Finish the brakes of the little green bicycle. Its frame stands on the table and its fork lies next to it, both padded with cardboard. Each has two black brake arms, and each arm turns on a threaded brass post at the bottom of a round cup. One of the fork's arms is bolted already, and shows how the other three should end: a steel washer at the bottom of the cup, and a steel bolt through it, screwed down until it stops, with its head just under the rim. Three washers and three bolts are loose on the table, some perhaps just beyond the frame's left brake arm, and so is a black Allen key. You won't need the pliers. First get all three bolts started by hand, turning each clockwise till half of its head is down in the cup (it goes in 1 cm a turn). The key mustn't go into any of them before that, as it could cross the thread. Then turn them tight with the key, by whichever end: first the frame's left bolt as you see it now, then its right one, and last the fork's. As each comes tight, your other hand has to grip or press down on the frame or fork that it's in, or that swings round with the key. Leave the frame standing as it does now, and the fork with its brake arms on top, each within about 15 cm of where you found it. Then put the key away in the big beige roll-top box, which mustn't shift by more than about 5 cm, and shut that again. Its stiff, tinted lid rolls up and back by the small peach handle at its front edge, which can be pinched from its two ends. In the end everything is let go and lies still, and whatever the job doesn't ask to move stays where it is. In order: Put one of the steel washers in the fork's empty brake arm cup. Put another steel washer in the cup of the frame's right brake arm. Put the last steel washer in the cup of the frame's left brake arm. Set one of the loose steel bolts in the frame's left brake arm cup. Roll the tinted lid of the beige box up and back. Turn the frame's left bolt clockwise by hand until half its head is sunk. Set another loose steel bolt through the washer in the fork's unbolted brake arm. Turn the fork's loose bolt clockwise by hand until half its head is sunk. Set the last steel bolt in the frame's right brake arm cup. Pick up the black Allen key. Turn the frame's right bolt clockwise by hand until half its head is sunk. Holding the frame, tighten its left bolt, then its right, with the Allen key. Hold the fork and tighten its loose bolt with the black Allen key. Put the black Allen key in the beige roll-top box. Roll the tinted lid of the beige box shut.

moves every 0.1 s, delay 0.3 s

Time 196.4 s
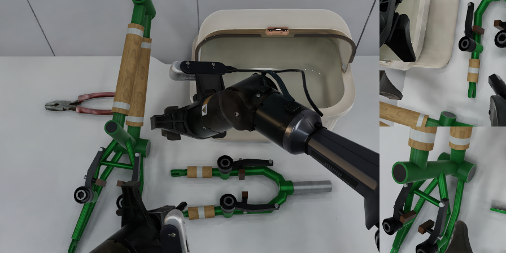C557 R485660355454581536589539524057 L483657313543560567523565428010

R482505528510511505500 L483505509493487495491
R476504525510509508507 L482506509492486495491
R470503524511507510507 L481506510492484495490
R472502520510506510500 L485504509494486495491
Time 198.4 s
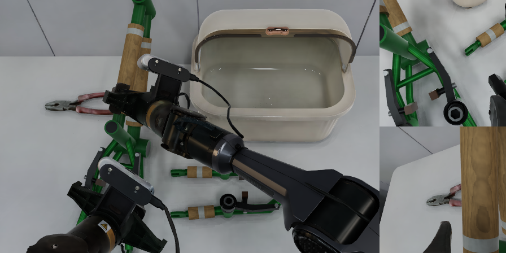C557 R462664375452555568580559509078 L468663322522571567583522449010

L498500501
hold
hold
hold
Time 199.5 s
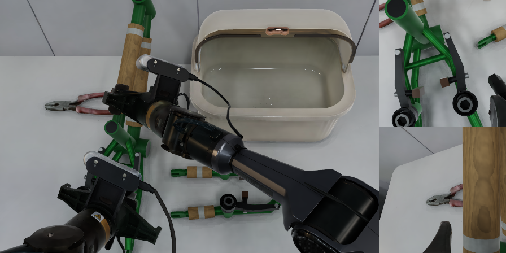C557 R461664375452554568580559510078 L462664324515574565592514463010

L483508502492481492491
L484508501492481491490
L485508501492481491490
L486507501492481490491
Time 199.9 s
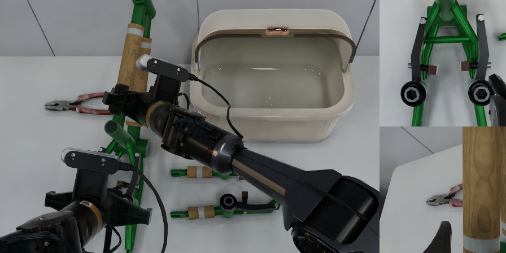C557 R461664375452554568580559510078 L455667326506580559599502487010

L487507501492481490491
L487507501493481490491
L488507500493481490491
L489506500493481490491
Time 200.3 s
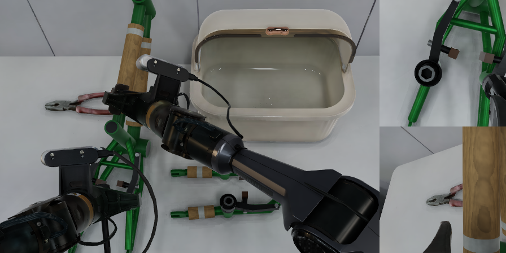C557 R461664375452555568580558510078 L449669326501585552599492511010

L490505500493481489491
L491505501494481489490
L492505501494481489490
L492504501494481489490
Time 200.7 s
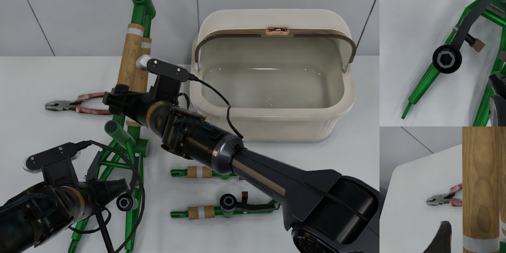C557 R462664375452555568580558510078 L446671327500589546594484531010

L493503501494481489491
L496502501496488492490
L497502501497488492490
L496502502496486491490
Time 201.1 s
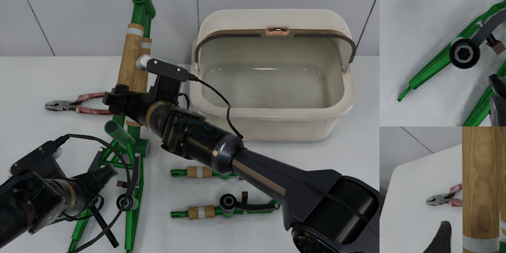C557 R462664375452555568580558510078 L442672327501592540582477553010

L495502503496483489490
L495502504496481488490
L497501502497488492490
L500500501499494496490
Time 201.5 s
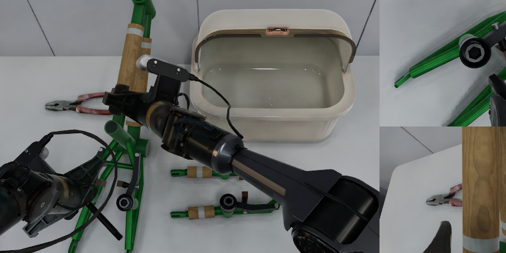C557 R462664375452555568580558510078 L440673328503593535569472567010

L501500501
hold
hold
R494506508 L497504503
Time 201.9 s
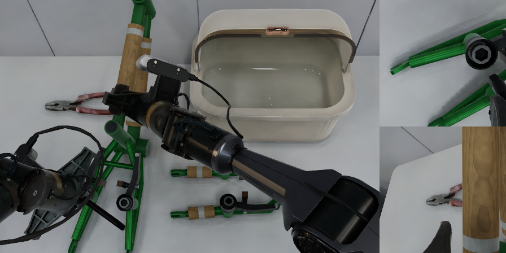C557 R462664375452555568580558510078 L439673328506594533557470577010

R489510514 L494507504
R489512515 L494507505
R493513515 L494508505
R496511514 L494509503
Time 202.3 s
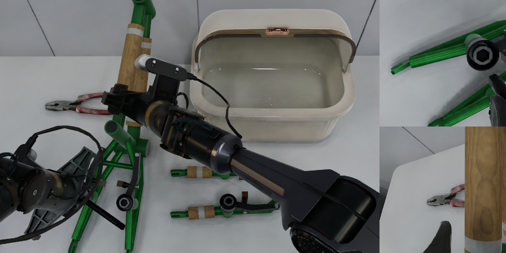C557 R459665376451553569580558513078 L438674329506594533555470578010

R498509514 L495509502
R500508513499503501500 L496508501
R502506511498503501500 L497507500
R502505510 L498505499
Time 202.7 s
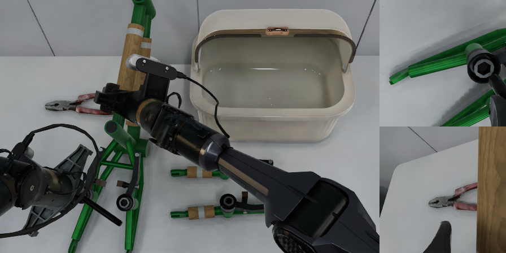C557 R456668379450554568580558513078 L437675330506594533555469577010

R501505510 L499504498
R501506511 L499504498
R501507510 L499503498
R503505508 L500502498
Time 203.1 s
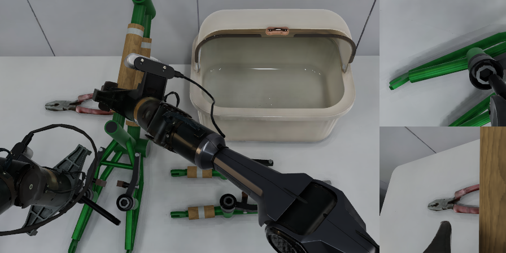C557 R454670381451554568580559512078 L436676331506594533555469577010

R504503506 L500501499
R504502505499501500460
R505501505499501500460
R505501505499502500460
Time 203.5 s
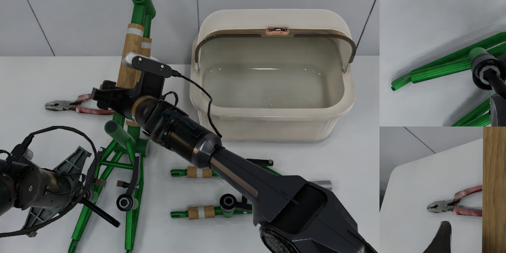C557 R453671383451554568580558511078 L436677331506594533556469577010

R505502505499502501460
R505503504499502500468
R504502503499502501468
R504503503499501500468
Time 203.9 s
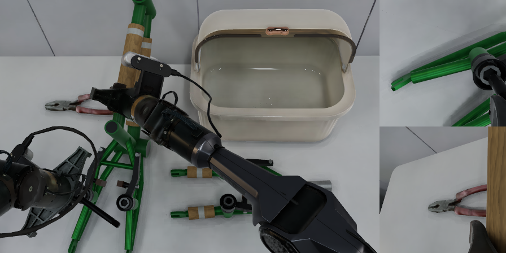C557 R453671383450554568580558512032 L436677331507594533556469577010

R503502503
R503502503
R503502503
R503502503
R503502502
R503502502
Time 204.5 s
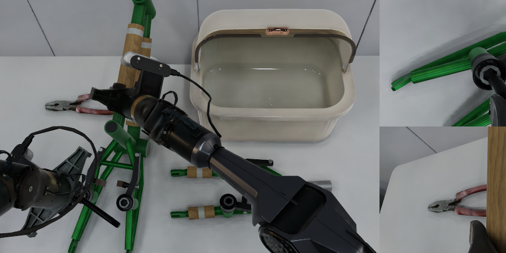C557 R453671383450554568580558512032 L436677331507594533556469577010

R503502502
R503502502
R503501502
R503501502
R503502502 L499502499
R502502502 L499504499
R502502502 L499503499
R502501502
R502501502 L499504502
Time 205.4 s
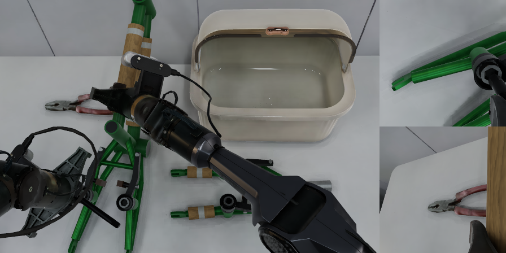C557 R453671383450554568580558512032 L436678330507594533556469577010

R502501501 L500506503
R502501501 L500506503
R502501501 L500507503
R502501501 L500509504
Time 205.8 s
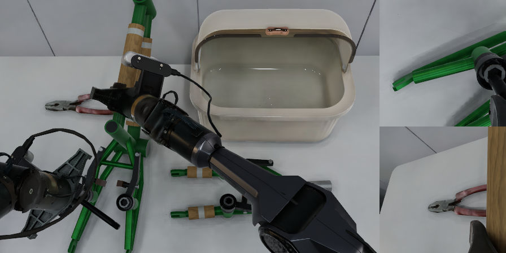C557 R453671383450554568580558512032 L436678330507594533557469576010

R502501501 L500509504
R502501501 L500508503
L500508503
L499508502
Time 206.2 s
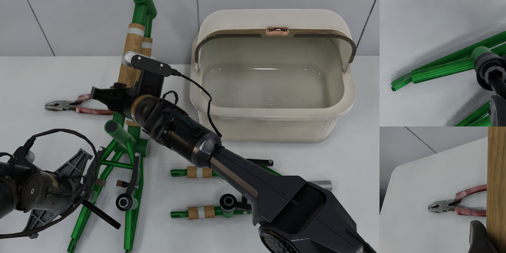C557 R453671383450554568580559512032 L436679331507594533556469576010

L499508502
L499508502
L499508502
L499508501
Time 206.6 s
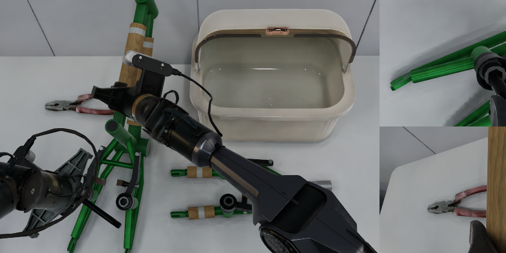C557 R453671383451554568580559511032 L436679331507594534556468576010

L499508502
L499508502
L499508502
L498504501
L498501500
L496502500
L495503500
L495503500
L496503500
L497503500
L497503500
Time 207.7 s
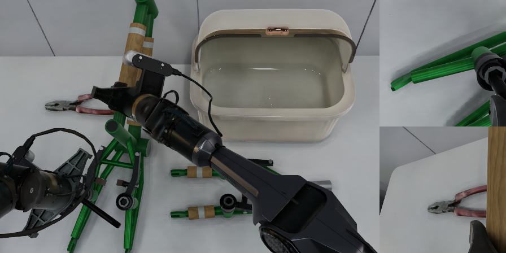C557 R453671383451554568580559511032 L436679331507594534556468576010

L498506502
L499508503
L499508503
L499507503
L499507503
L499507503
L499507503
L499508503
L499507503
L499507503
L499508503
L499507503
L499507503
L499507504500507503490
L499507505500514506490
L498507504501520508491
L498507504501522509491
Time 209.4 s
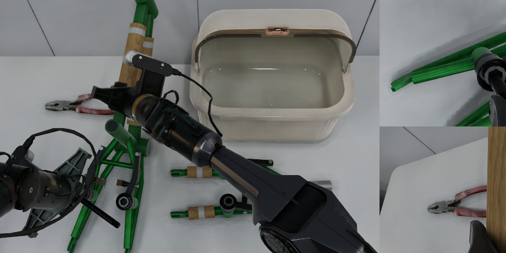C557 R453671383451554568580559511032 L435679331507594534557468576010

L498504501501523509490
L498503500501523509490
L498503499501523509491
L498503499501523509491
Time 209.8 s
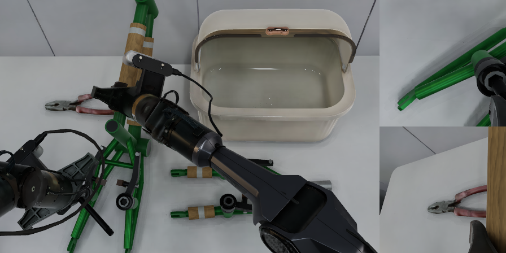C557 R453671383451554568580559511032 L435681332507594534574472561010

L498502499501523509491
L497502500501523509491
L497502500501523509491
L498502500501523508491
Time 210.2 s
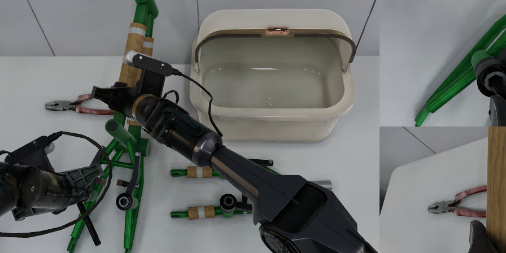C557 R453671383450554568580559511032 L435681332507594534590480538010

L498502499501523508491
L498502499501523509491
L498502500501523509491
L497503500501522509490
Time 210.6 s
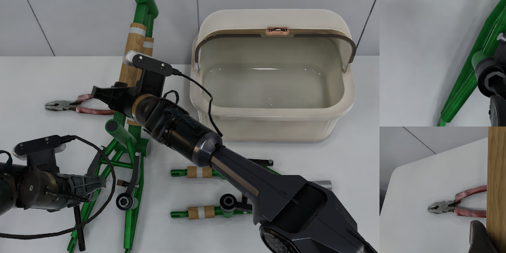C557 R453671383450554568580559511032 L435681332507594534598488512010

L497503500501523509490
L497502500501523509490
L497502500501523509490
L498502500500523509490
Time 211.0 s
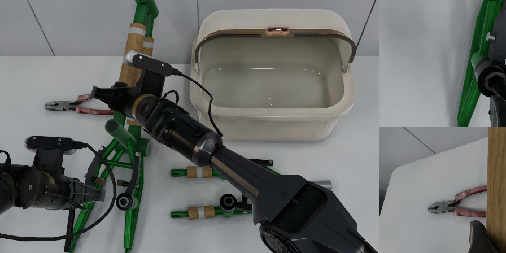C557 R453671383450554568580559511032 L434681332507594534599497486010

L498502500500522509491
L497502500500522509491
L497502501500523509491
L497501501501523509491
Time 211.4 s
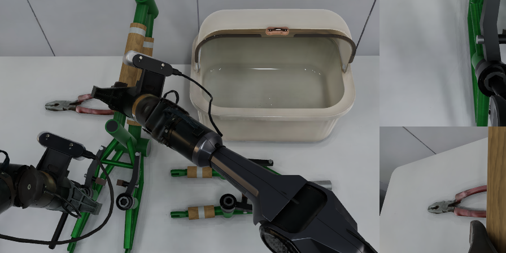C557 R453671383450554568580559511032 L434681332507594534592507461010

L497502501501523509491
L497501501500523509491
L497501501500523509491
L497502501500523509491
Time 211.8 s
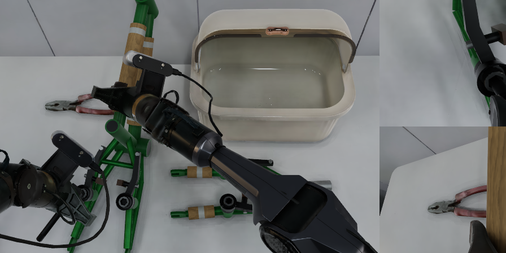C557 R453671383451554568580559511032 L434681332507594534577516438010

L497502501500522509491
L497501501500522509491
L498501501500522509490
L498501501500523510490
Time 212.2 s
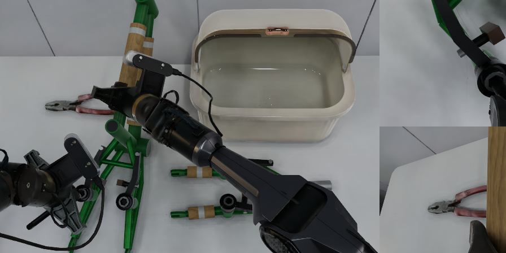C557 R453671383451554568580559511032 L433681333507594534556524421010

L497501501500523510491
L498501501500524510490
L498501501500524510491
L498501501500524510491
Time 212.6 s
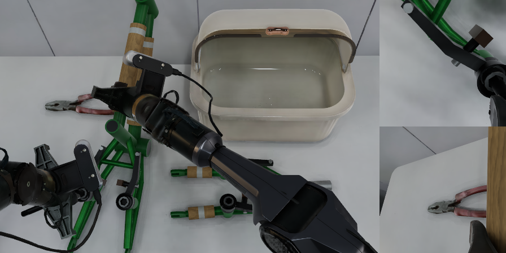C557 R453671383451554568580559511032 L433681333507594534532530410010

L498501501500524510490
L498501501500524510490
L498501501500524510491
L499501502500524510491
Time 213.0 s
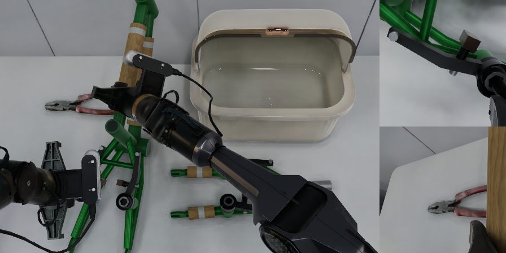C557 R453671383451554568580559511032 L433681333507594534505534406010

L499501501500524510490
L499500502500524510490
L499500502501524510491
L499500502501525510490
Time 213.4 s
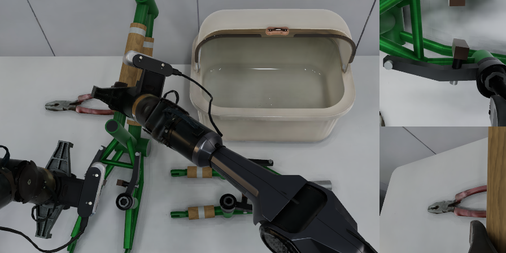C557 R454671383451554568580559511032 L433681334507594534477535409010

L499501501501525510490
L499500502501525510490
L498500501500517507490
L497501501499511505490
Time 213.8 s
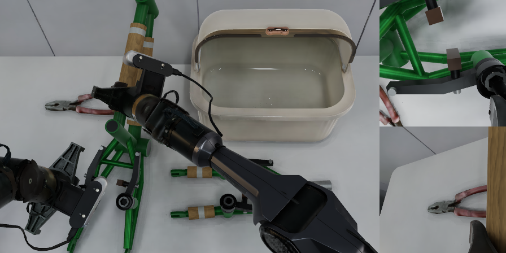C557 R454671383451554568580559511032 L433681334507594534451533419010

L498501500499508504490
L498501500499508503490
L498501500499507503490
L498501500499507503490
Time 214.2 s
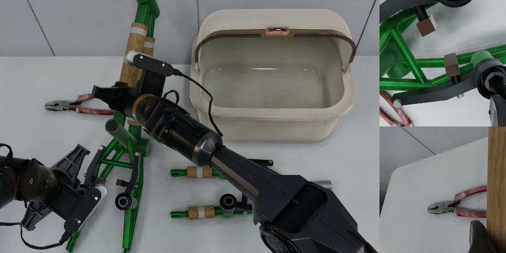C557 R454671383451554568580559510032 L433681334507594534441532426010

L498501500499507502490
L499501500499506502491
L499501499499505501491
L499501499500505501491
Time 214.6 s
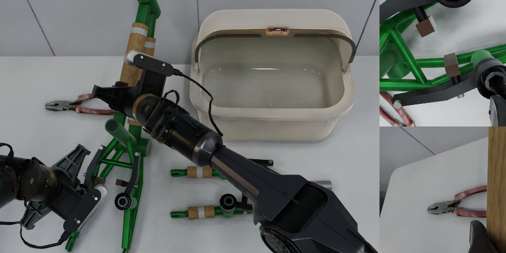C557 R454671383451555568580560510032 L433681335506594534439531427010

R498501499 L500501499500496499491
R498501499 L501501499500488496491
R498501499 L500501498499482494491
R498501499 L500501498499477492491
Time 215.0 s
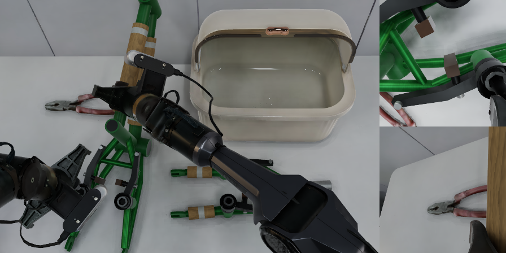C557 R454671383451555568580560509032 L433681335506594534438530428010

R498501499 L500497496499479492491
R498501499 L499492495499482493491
L499488493499486494491
L499484493500487494491
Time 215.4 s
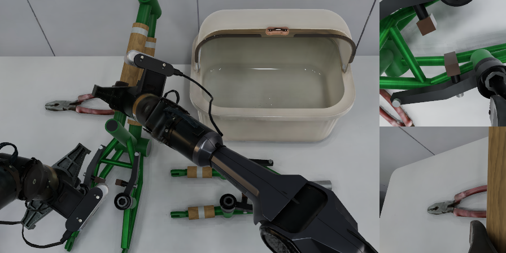C557 R454671383451555568580560509032 L433681335504594534442530424010

L500487494500487494491
L501491498500487494491
L501483498502487494491
L501474496502488494491
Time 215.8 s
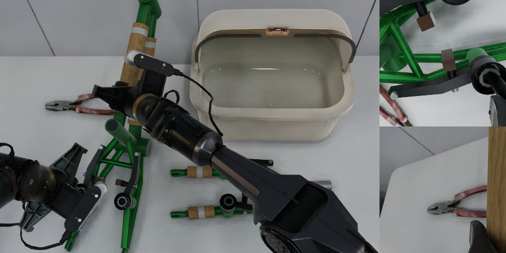C557 R454671383451555568580560509032 L432679333504594533444529422010

L501476498502465485491
L502484500501444477491
L503491502500427471491
L504493503499420468491
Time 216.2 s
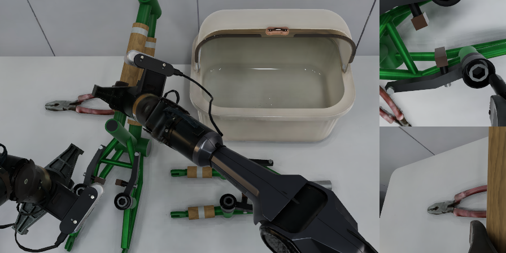C557 R454671383451555568580560509032 L431675331503595532446528421010

L503493503499418468491
L503493504499418467491
L502492504500418468491
L502492504500418468491
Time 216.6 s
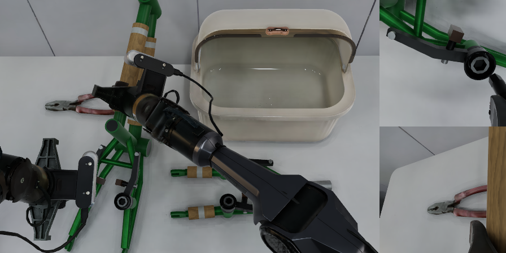C557 R454671383451555568580560509032 L432674330503595531508531405010

L502493504500418468491
L502493504500418468491
L506495500501437474491
L509497496501456481491
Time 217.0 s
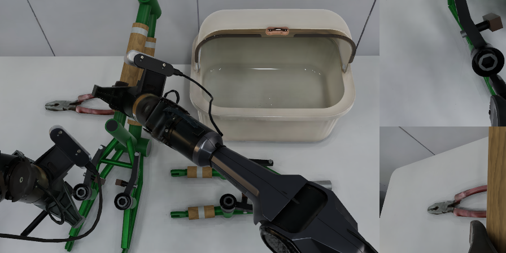C557 R454671383451555568580560510032 L432674330503595531579517441010

L511498494502471487491
L510498496502479490491
L509497498503482491491
L508497498503483491491
